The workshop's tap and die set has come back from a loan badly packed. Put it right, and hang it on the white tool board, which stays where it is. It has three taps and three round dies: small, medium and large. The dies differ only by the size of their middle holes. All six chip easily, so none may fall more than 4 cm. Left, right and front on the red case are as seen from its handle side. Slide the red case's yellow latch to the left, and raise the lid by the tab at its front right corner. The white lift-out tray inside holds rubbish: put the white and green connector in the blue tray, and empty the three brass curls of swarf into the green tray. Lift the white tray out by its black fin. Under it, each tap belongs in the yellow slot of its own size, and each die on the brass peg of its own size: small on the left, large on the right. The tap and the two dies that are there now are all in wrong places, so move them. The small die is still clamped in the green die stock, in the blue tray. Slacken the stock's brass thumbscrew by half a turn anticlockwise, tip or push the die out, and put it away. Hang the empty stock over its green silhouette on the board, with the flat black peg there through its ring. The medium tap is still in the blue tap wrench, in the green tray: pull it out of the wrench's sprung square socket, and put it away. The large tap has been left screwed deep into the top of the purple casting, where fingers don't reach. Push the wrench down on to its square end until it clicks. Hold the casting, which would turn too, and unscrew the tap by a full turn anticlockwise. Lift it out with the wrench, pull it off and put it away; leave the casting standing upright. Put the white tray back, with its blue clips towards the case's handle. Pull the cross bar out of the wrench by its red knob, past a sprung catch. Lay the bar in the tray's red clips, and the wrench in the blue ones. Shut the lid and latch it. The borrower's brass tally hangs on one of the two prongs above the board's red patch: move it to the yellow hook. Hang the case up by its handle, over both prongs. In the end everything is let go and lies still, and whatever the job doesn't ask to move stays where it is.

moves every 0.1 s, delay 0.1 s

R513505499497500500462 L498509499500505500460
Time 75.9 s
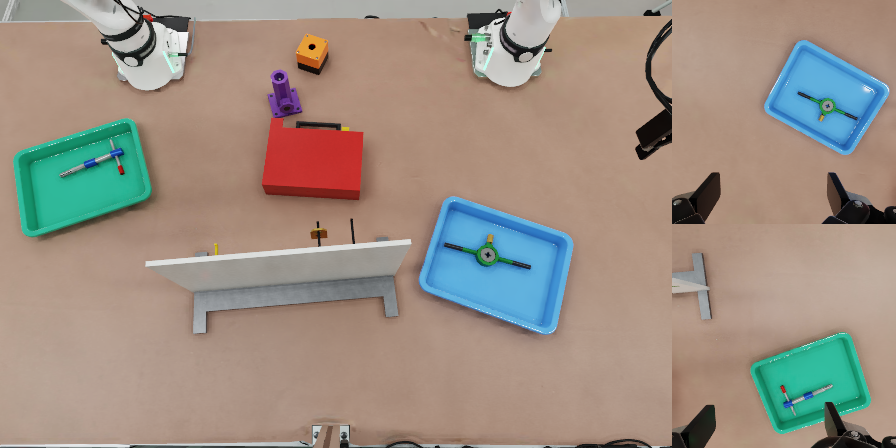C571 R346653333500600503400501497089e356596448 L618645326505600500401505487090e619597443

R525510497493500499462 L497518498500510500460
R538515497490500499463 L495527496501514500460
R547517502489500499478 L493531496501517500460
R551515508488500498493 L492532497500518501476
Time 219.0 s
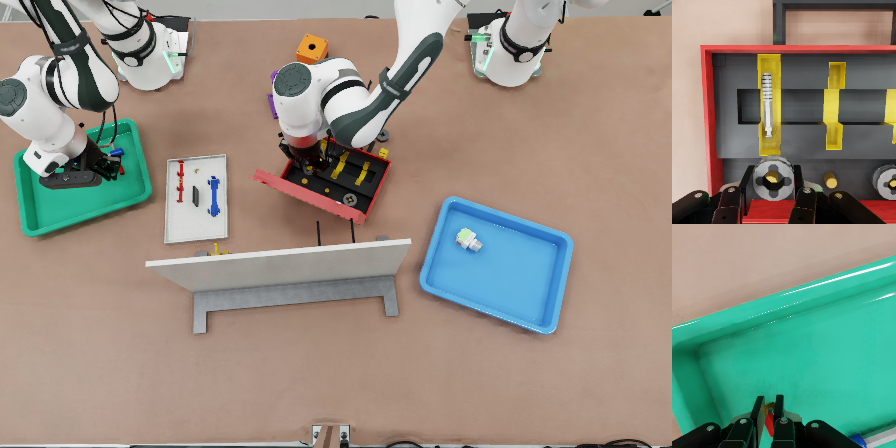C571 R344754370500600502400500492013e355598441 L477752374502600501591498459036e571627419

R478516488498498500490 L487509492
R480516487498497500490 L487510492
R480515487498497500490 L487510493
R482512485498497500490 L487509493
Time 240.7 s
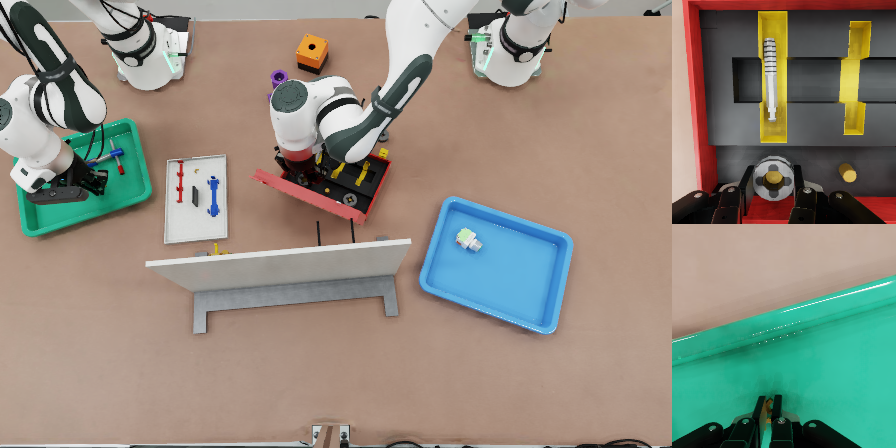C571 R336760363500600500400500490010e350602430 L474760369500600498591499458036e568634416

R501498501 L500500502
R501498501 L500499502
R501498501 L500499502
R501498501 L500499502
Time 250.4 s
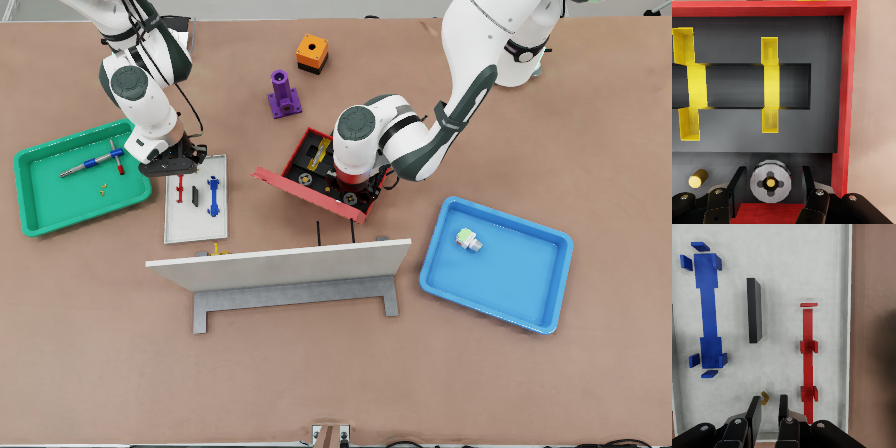C571 R396759378498600499401498490020e366599438 L505761356501600500590499457051e585624410

R509514500 L495504498
R509512499 L494503499
R509511499 L494503499
R509511499 L494503499
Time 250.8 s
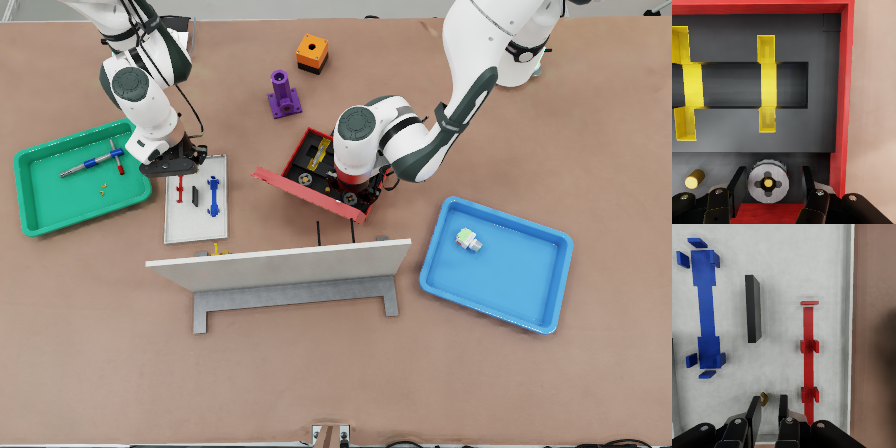C571 R397759378498600500401498490020e366600436 L505761356501600500590499457051e585624409

R509511499 L495503499
R508511499 L497502498
R506509499 L498501498
R504506499 L499500498
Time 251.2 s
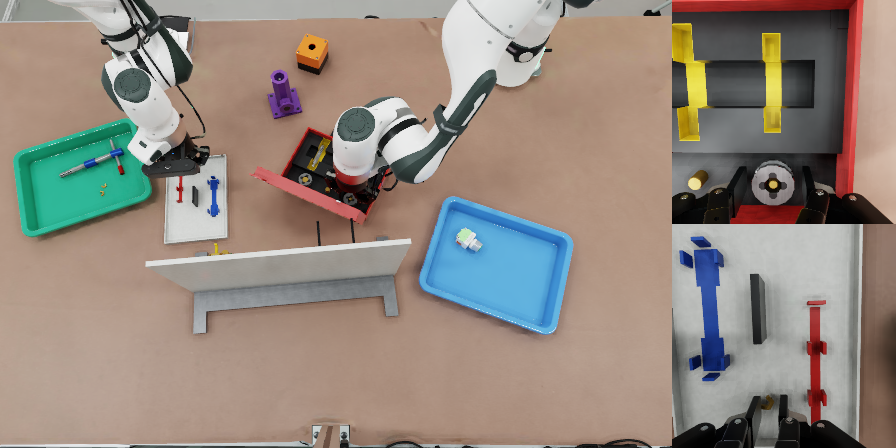C571 R398762378500600500400500491020e366600434 L504762356500600500590500457051e585625409

R502502499
hold
hold
hold
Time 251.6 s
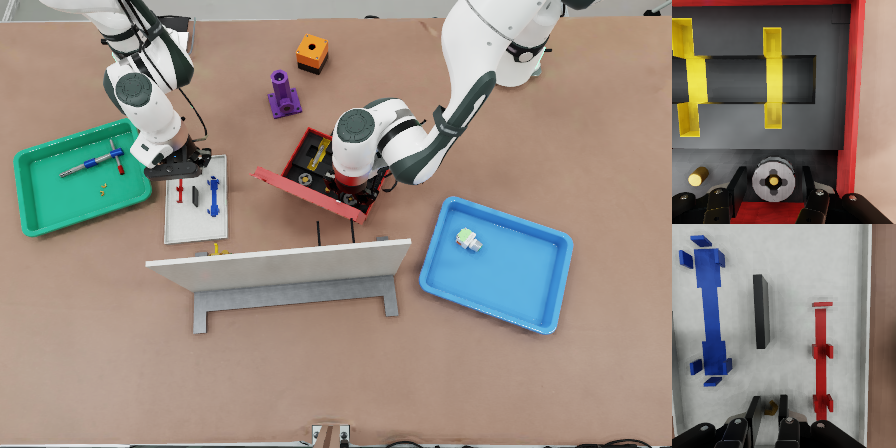C571 R399762378501600500400501491020e366601432 L503762356500600500590500457051e585625408

hold
R499499501500499501480 L501499501500500499460
R499499501500499501480 L501499501500500499460
R499499501500500500480 L501499501500500499460
R498500501500500500489 L501499501500500499464
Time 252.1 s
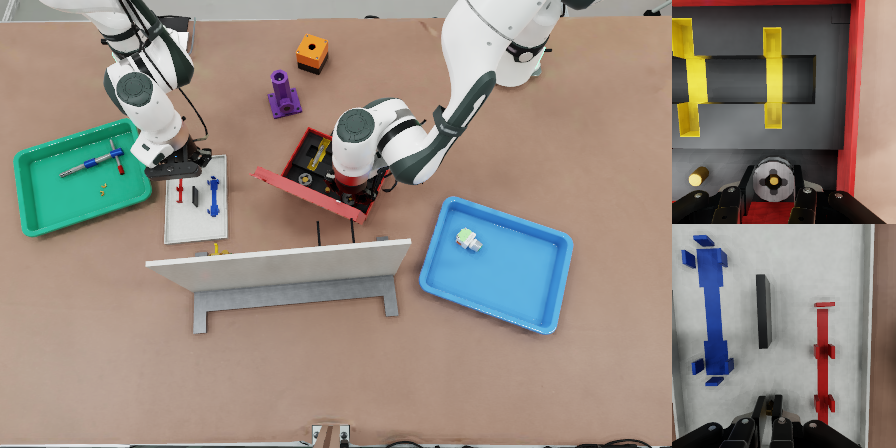C571 R399762378500600500400500490011e366601432 L503762356500600500590500457036e585625408

R498500501500500500489 L501499501500500499464
R498500501500500500489 L501499501500500499464
R498500501
R498500501
R498500501
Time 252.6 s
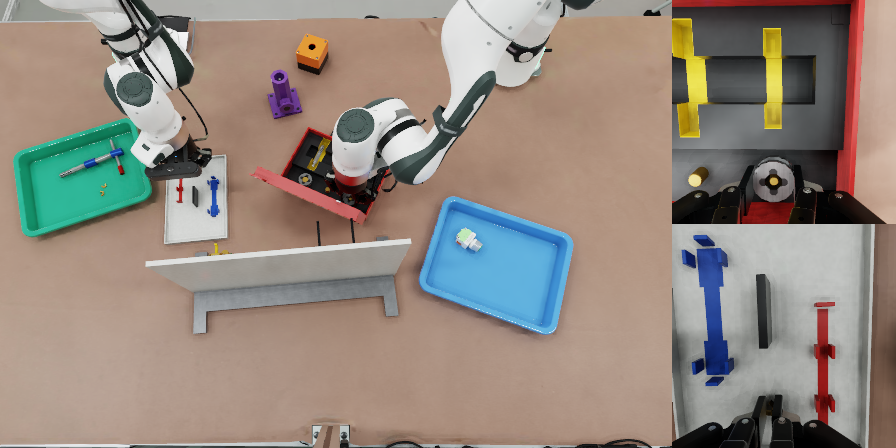C571 R399762378500600500400500490011e366601432 L504762356500600500590500457036e585625408

R498500501
R498500501
hold
hold
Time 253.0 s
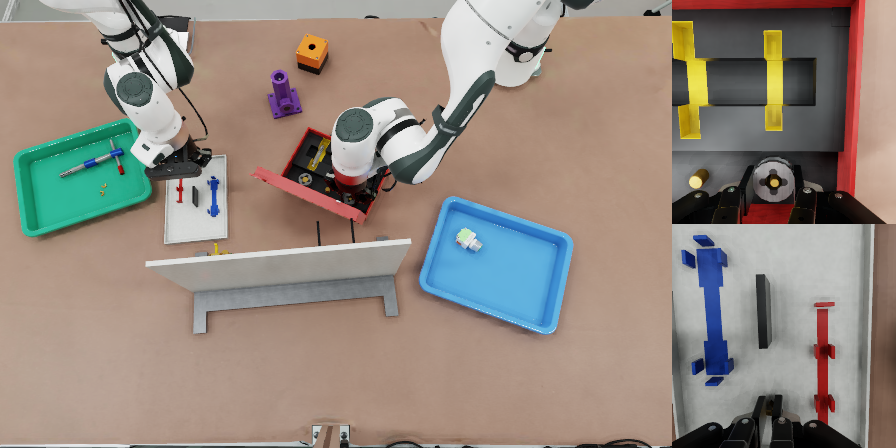C571 R399762378500600500400500490011e366601432 L503762356500600500590500457036e585625409

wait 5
R499491501 L501496500
R499482501 L501492500
R498472501 L501487500
R498462500 L501484501
R488454496 L502481503
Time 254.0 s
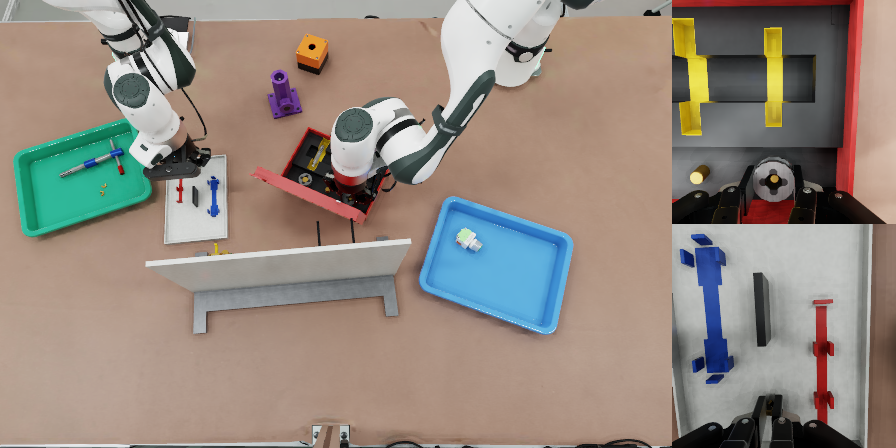C571 R399759378502600502400502491011e366599437 L503760355501600500590499457036e585625409

R477450492498499502490 L502480505
R479460494498499502490 L501483505
R470472493498499502490 L501481506
R463484492 L502479507
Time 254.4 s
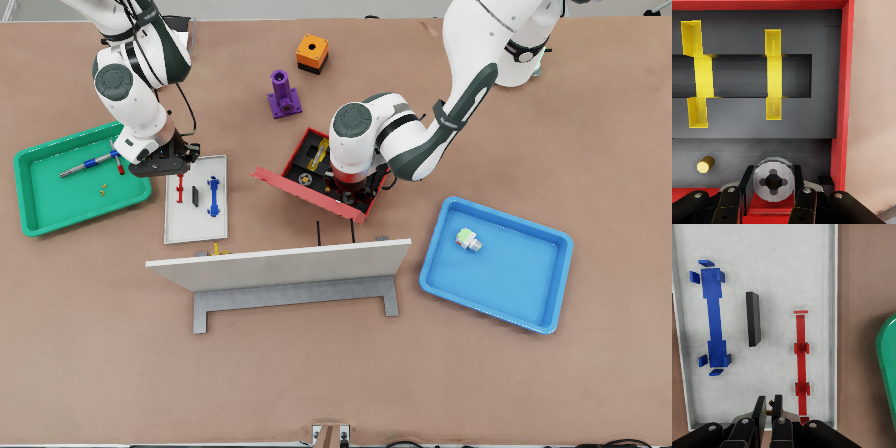C571 R394750375500600501400500491011e365597445 L503756355501600498590498457036e585623410

R456492490 L502476508
R466494492 L502480508
R465493490 L498473511502499502490e513486507
R465493489 L495468515503499502490e513485510
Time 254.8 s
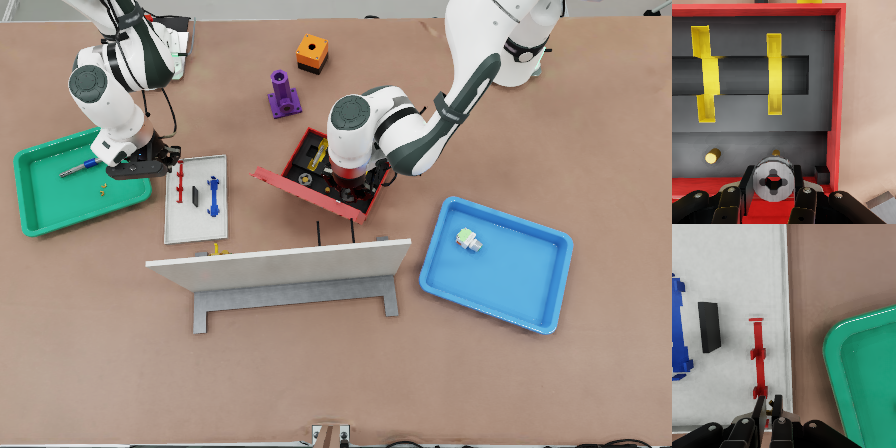C571 R382750373500600501400500492011e363597447 L503751355502600497590497456036e586621412

R460493487 L492462518503499502490
R469494489 L495469514
R466494488 L492468516
R465495486 L489469519
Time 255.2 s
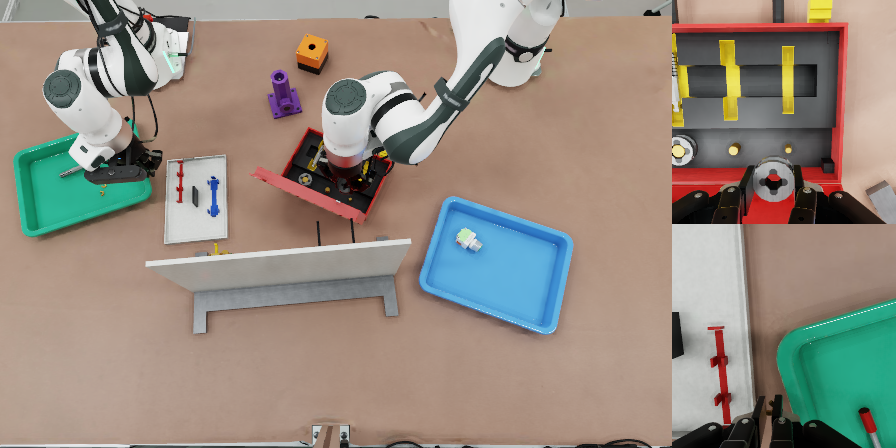C571 R372750370501600501400501492011e361597446 L500743358501600498590498456036e588618415

R459495483 L485467522503499501490
R468495485 L489474519
R467498483 L488496517
R466501481 L488518516
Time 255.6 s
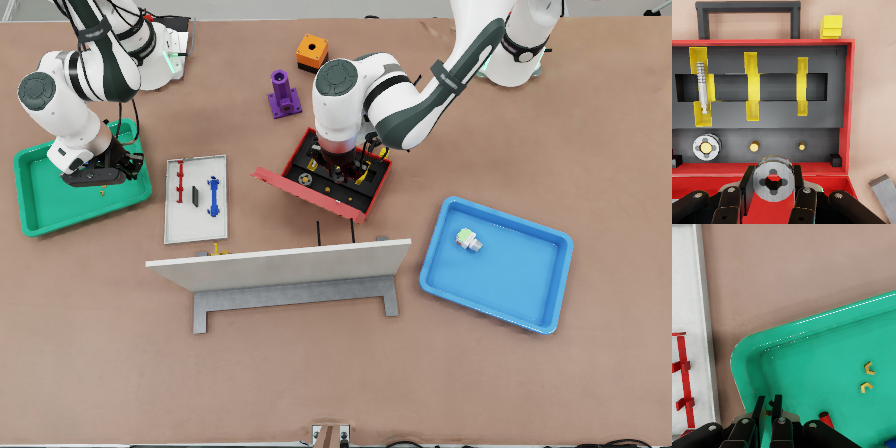C571 R360749368500600500400500492011e359597445 L496736362502600498590498456036e588616417

R460504479 L487535516502499502490
R469504481 L489534512
R468509480 L488535509
R468514479 L489532506
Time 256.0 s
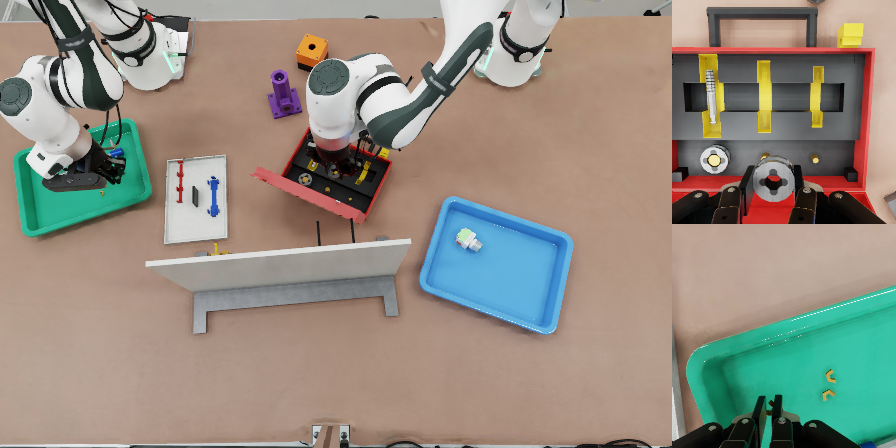C571 R350750365500600500400500492011e356598442 L494743366502600500590498457036e585618416

R465517478 L489530504
R472515481 L490522502
R476518482 L490518500
R482518483 L491514497
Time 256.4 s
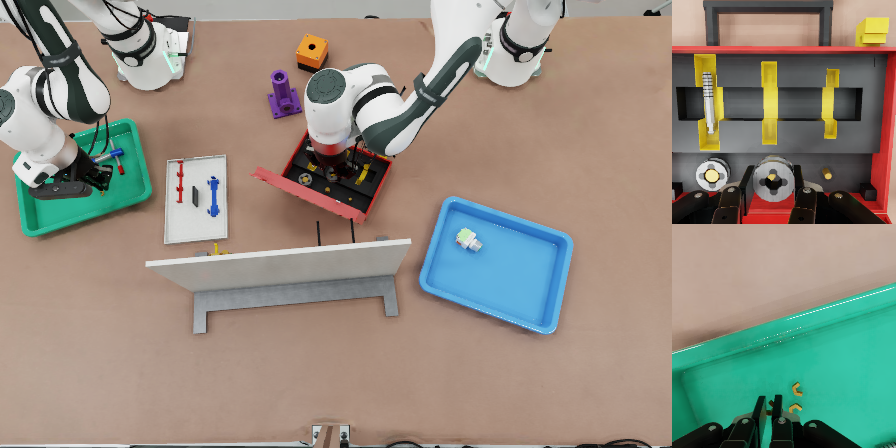C571 R341755363500600501400500492011e353600435 L493749368502600500590498457036e583621414

R485518484 L491512495
R488514485 L491511495
R492508487 L490513494
R495503488 L489515494
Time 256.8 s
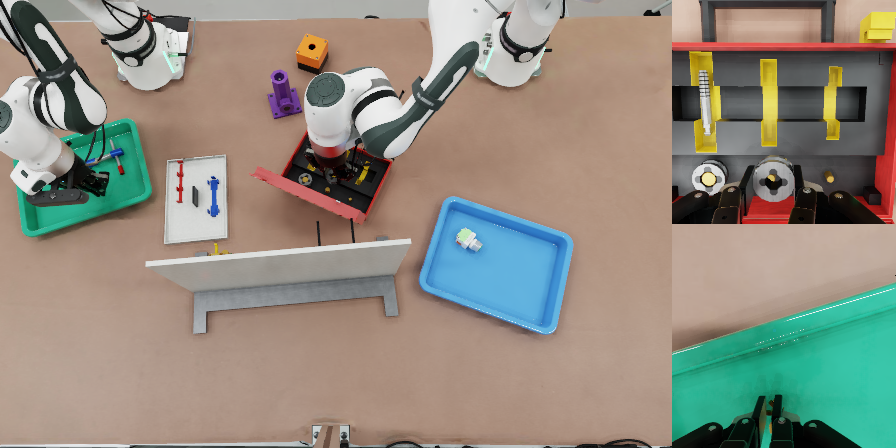C571 R338760361500600501400500492011e350602430 L493751367502600500590498457036e582622414

R497499489 L489515494
R498498490498497500490 L489515494
R498498491 L489514493
R498498492 L489513493
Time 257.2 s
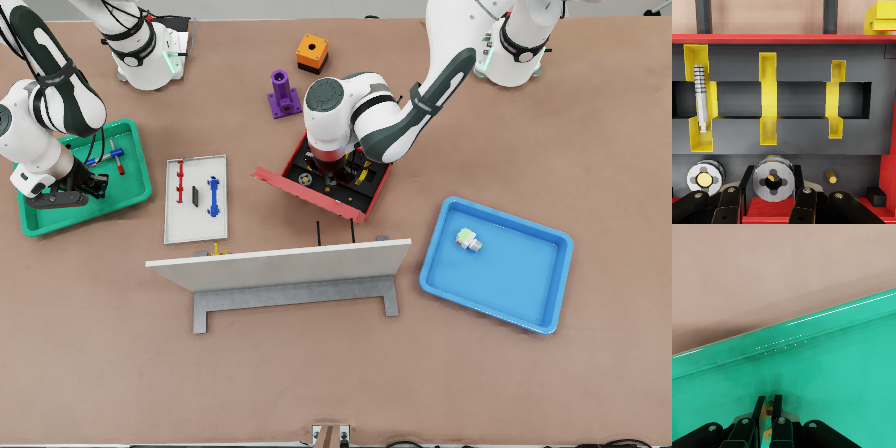C571 R337760360500600500400500491011e350602428 L492754366502600500590498457036e581624412

R500499495 L489512493
R502500497 L489512493
R503501499 L489511494
R502501500 L489510495
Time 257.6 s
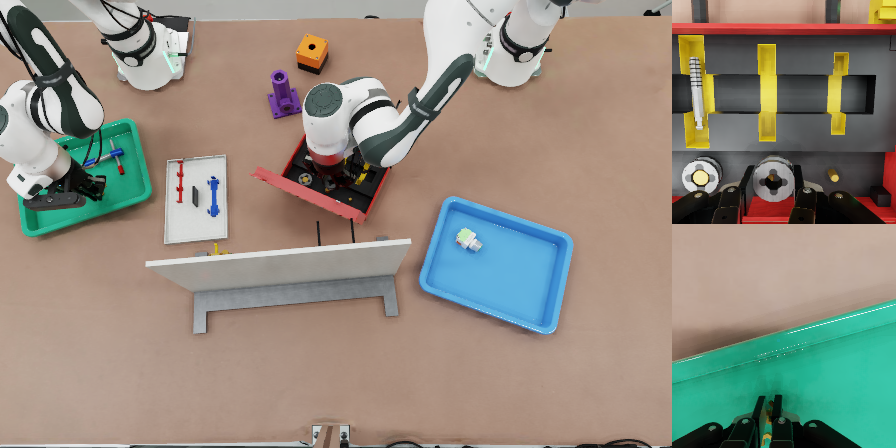C571 R337760358500600500401500490011e350602428 L491755364502600500590498457036e580625411

L490508496
L491507497
L492506497
L492506498
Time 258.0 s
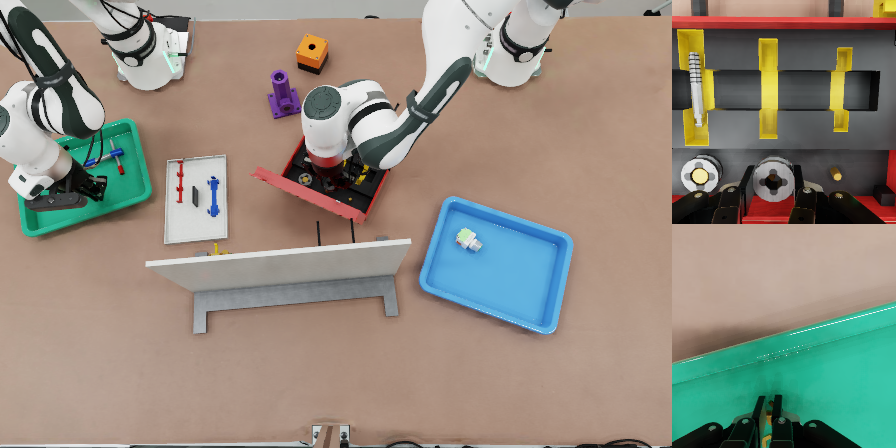C571 R337760358500600500401500490011e349603428 L491756364502600500590498457036e580626411

L493506498
L495505499
L497503499
hold
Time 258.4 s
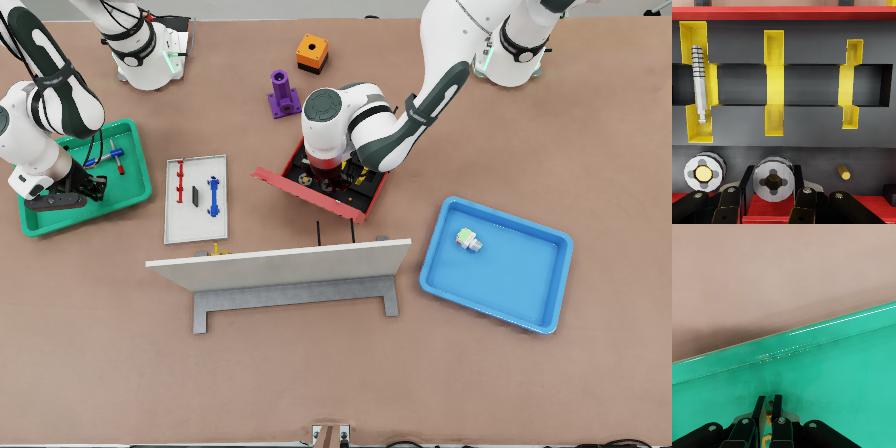C571 R337760358500600500401500490011e349603428 L489758364500600500590500457036e579627410

hold
L501498500
L501498500
L502498501
L502498501
L502498501
L502498501
L502498501
L502498501
L502498501
L502498501
L502498501
L502498501
L502498501
L502498501
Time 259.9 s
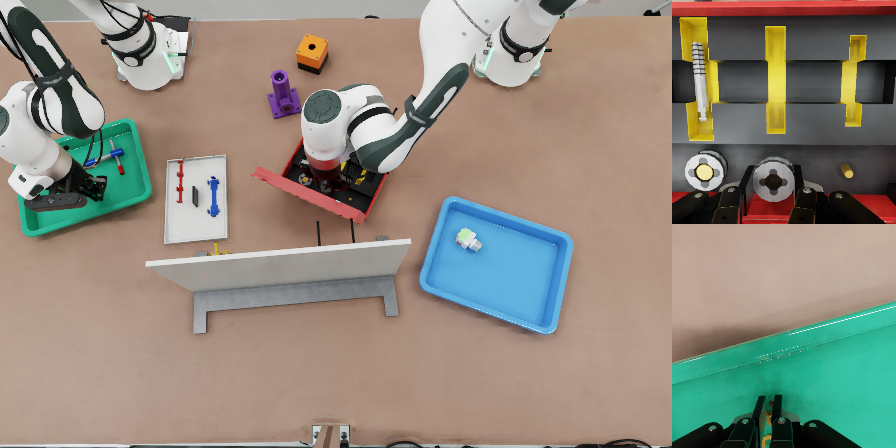C571 R337760358500600500401500490010e349603428 L488757363500600499590500457036e579628410

L502499501
L502499501
L502499501
L502500501
L502500502
L502500502
L502501502
L502502501
L501502500
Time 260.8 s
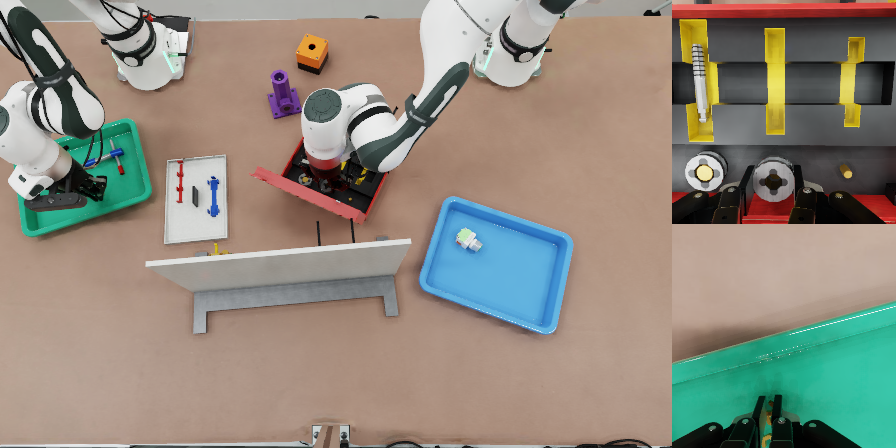C571 R337760358500600500401500490010e349603428 L489758364500600500590500457036e579628410

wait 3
L499501499
L498501499
L498502499
L498502499
L498502499
L498503500
L498503500
L498503500
L498504500
L498504500
L498504500500504500490
L497504500500508500490
L497504499500511500490
L498505499501511500490
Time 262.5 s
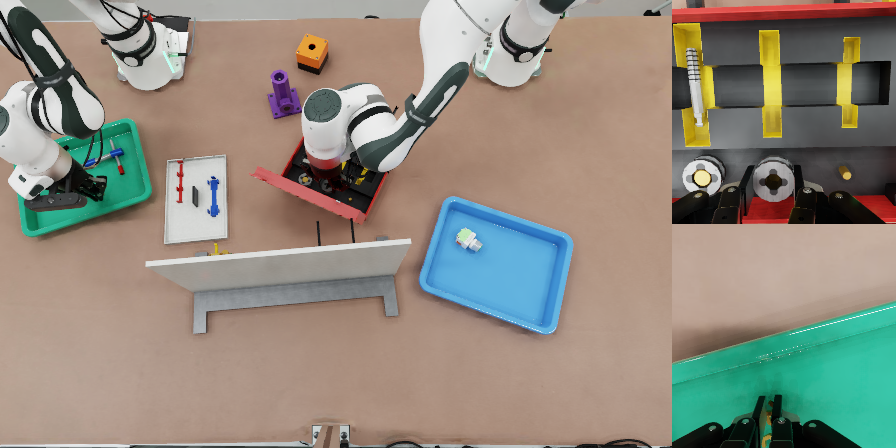C571 R337760358500600500401500490010e349603428 L489758364501600499588499452036e579628410

L497505500501501500490
L497505500501491500490
L497505499501484501490
L497505499501480501490
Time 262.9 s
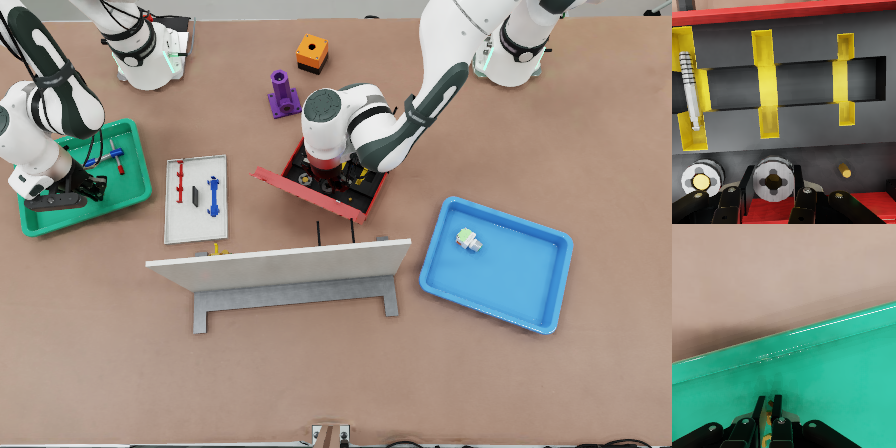C571 R337760358500600500401500490010e349603428 L490758364501600499589499455036e579628410

L496505500501491501490
L496505500501503501490
L496505500501505501490
L496505500501504501490
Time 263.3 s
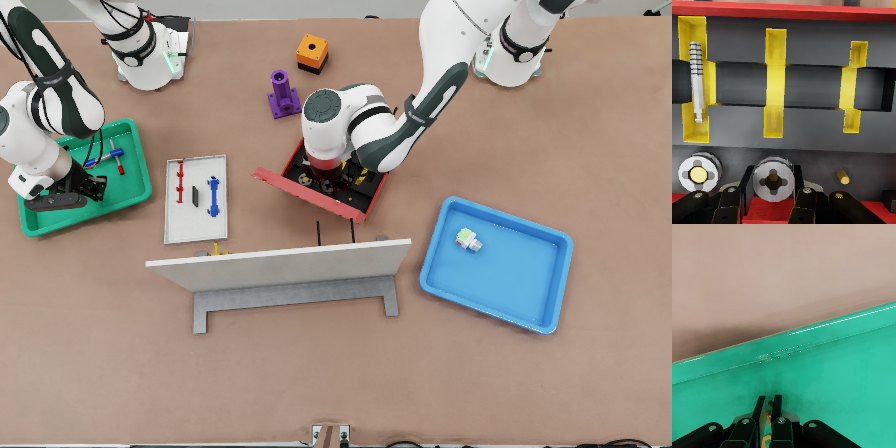C571 R337760358500600500401500490010e349603428 L490758364501600499591499459036e579628410

L496505500
L496505500
L496505500
L496505500
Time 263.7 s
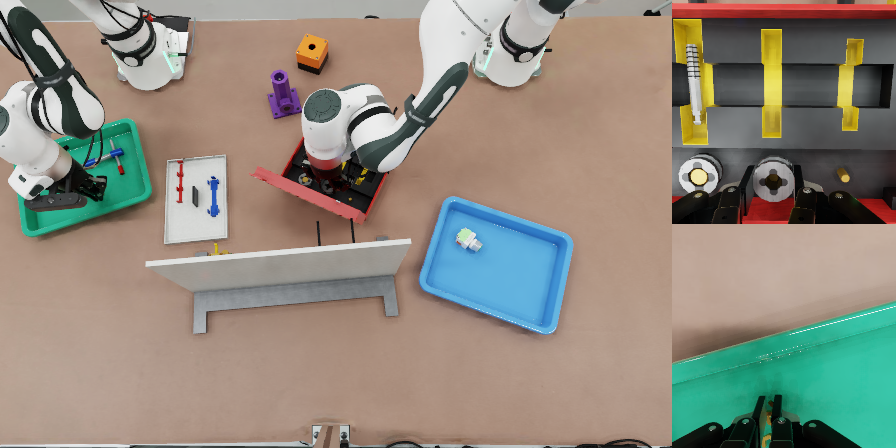C571 R337760358500600500401500490010e349603428 L490758364501600499590499457036e579628410

L496505500
L496505500
L497500501
L497495501
L498491502
L499486502
L500481505
L502477507
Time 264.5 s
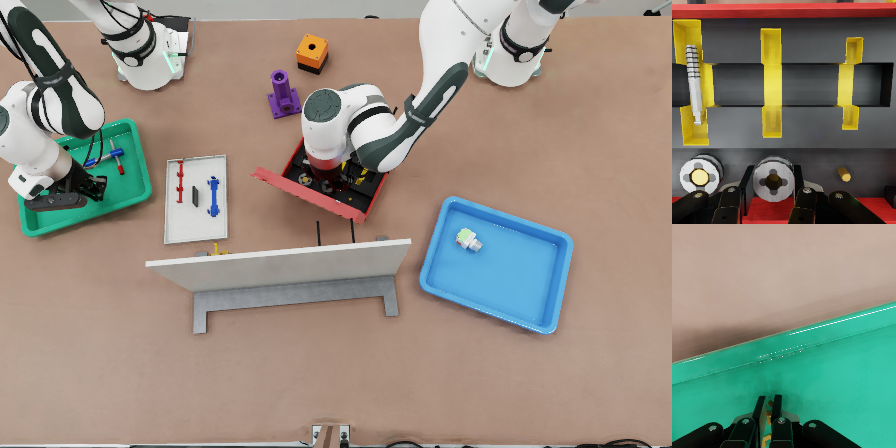C571 R337760358500600500401500490010e349603428 L489758364501600499590499457036e579627410

L505473510
L509470513
L510476509
L512485506
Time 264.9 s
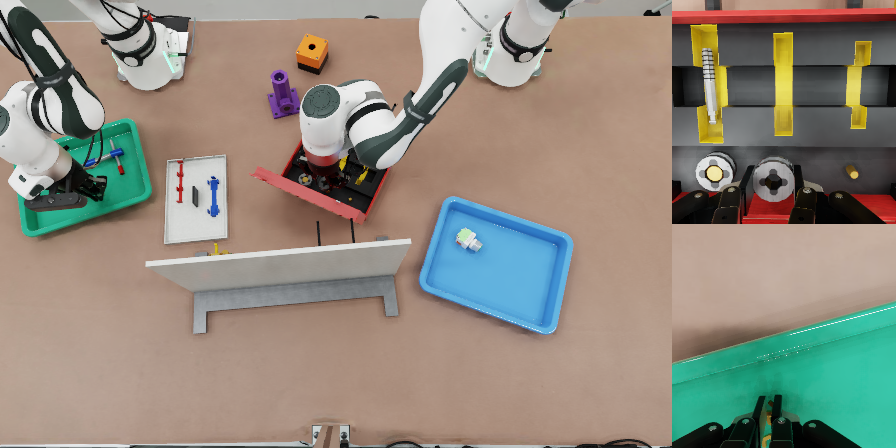C571 R337760358500600500401500490010e349603428 L487755365499600499590501456036e579627411

L512493503
L511497501
L509497500
L507498499
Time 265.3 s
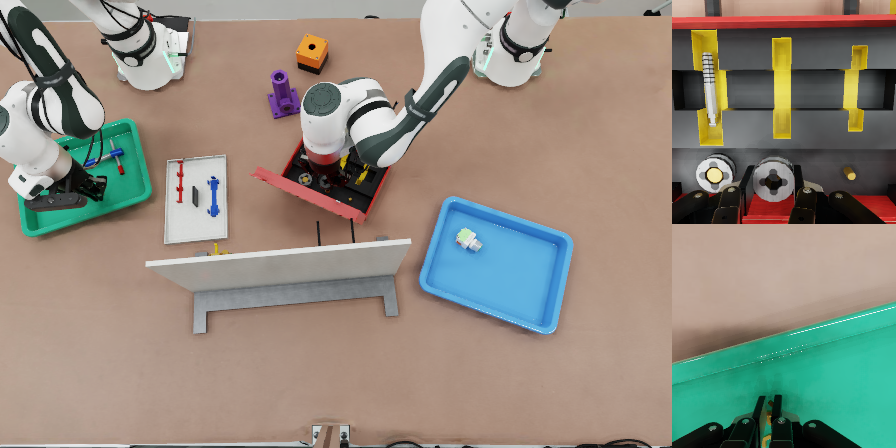C571 R337760358500600500401500490010e349603428 L488756365500600499590500457036e580626411

L505500498
L503501497
L502501496
L500500495
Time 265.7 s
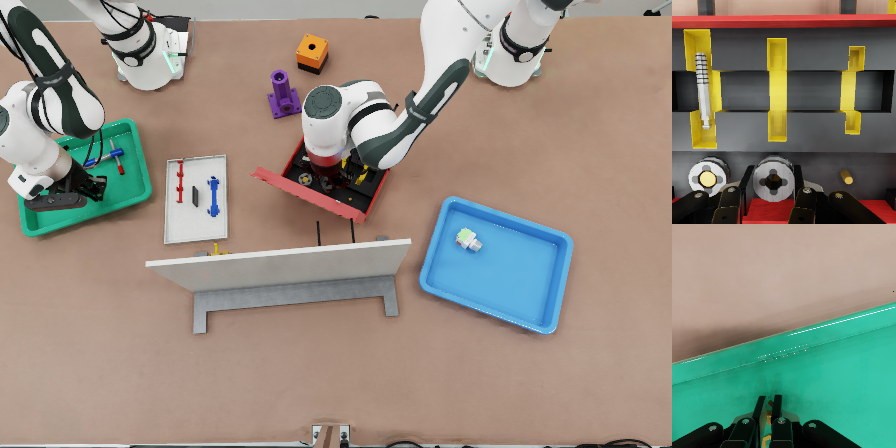C571 R337760358500600500401500490010e349603428 L489758365500600500590500457036e580627411

L498499493
L498497493
L497496494
L498496495
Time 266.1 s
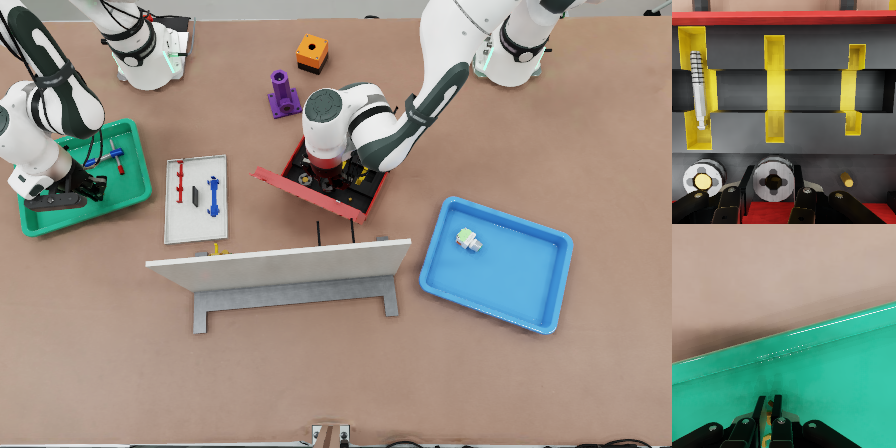C571 R337760358500600500401500490010e349603428 L489759365500600500590500457036e579627410

L499496495
L499496495
L499496495
L499496496
L499497498
L500497499
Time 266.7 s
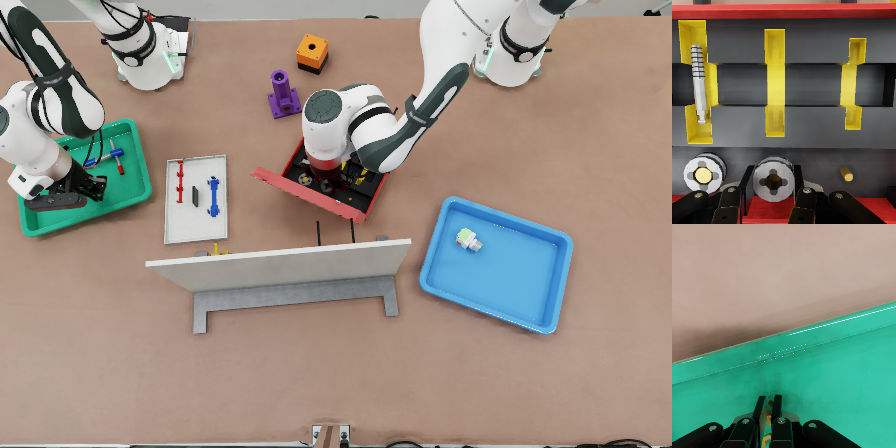C571 R337760358500600500401500490010e349603428 L489758364500600500590500457036e579628410

hold
L502499501
L502499501
L502500501
L502500501
L502499501
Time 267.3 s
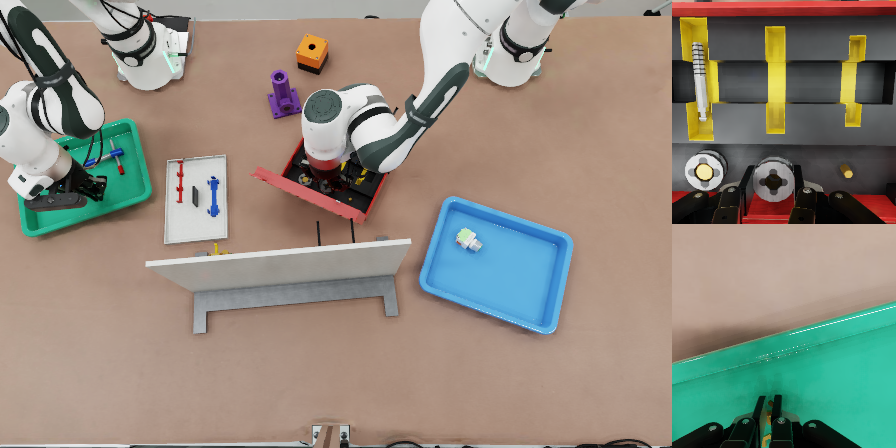C571 R337760358500600500401500490010e349603428 L489758363500600500590500457036e579628410

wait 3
L499500500
L498501500
L498501500
L498502500
L498502500
L498503500
L498503500
L498503500
L498504500
L498504500
L498504500500504500490
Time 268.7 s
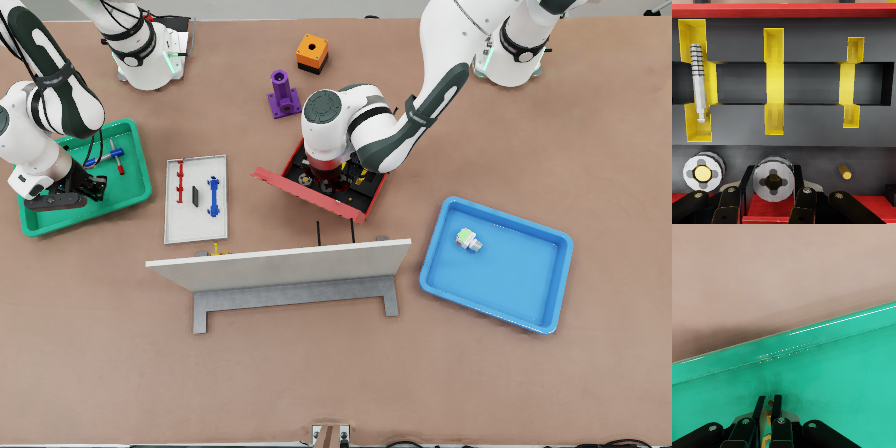C571 R337760358500600500401500490010e349603428 L489758363500600500590500457036e579628410

L497503500500508500490
L498502500500511500490
L498502500500511500490
L499502500500500500490
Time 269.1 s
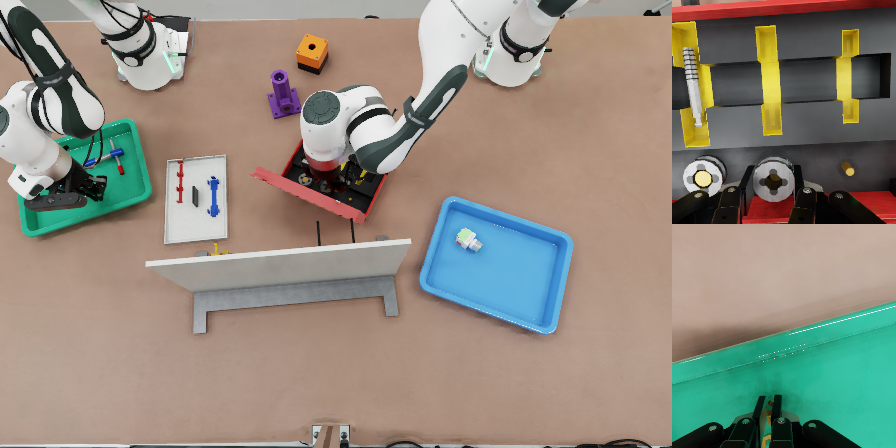C571 R337760358500600500401500490010e349603428 L489759363500600500586499449036e579629409

L500503501500490501490
L500503501500483501490
L500503501500480501490
L500503501500490501490
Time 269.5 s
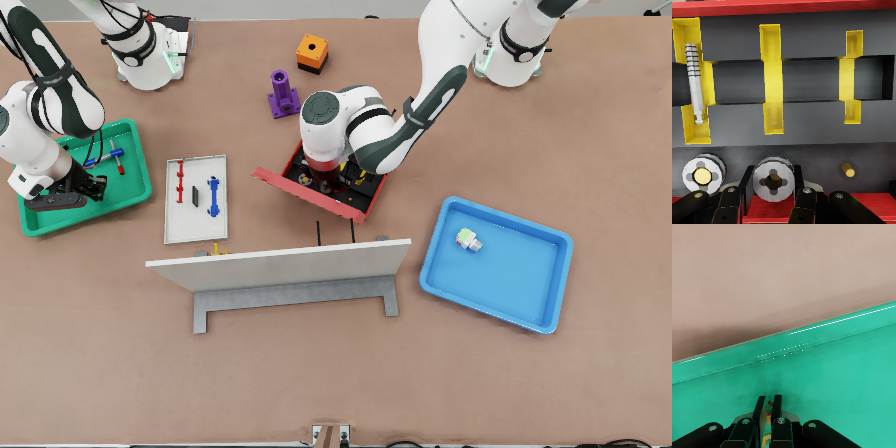C571 R337760358500600500401500490010e349602428 L489759363501600500591499458036e579629409

L499503501500502501490
L499502502500504501490
L499502502500503501490
L499502502
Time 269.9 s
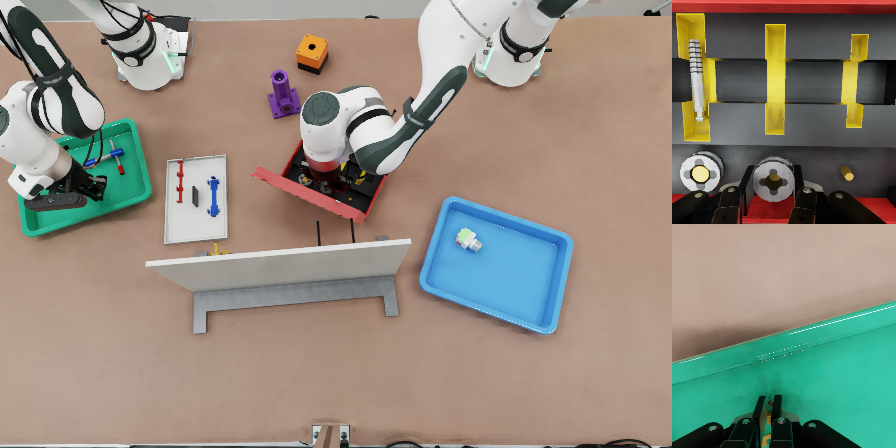C571 R337760358500600500401500490010e349602428 L489759363501600500591499457036e579629409

L499502501
L499502501
L499502502
L499502501
L499502502
L499502502
L499501501
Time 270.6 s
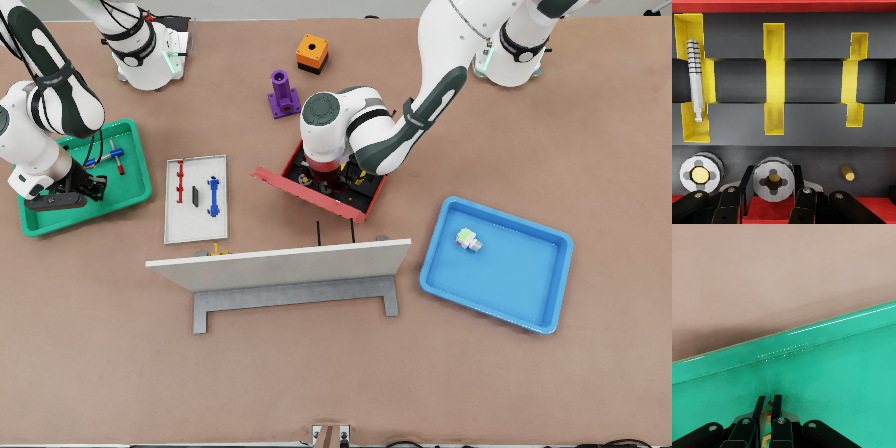C571 R337760358500600500401500490010e349602428 L489760363500600500590499457036e579629409

hold
hold
L499499502
L499499502
L500498501
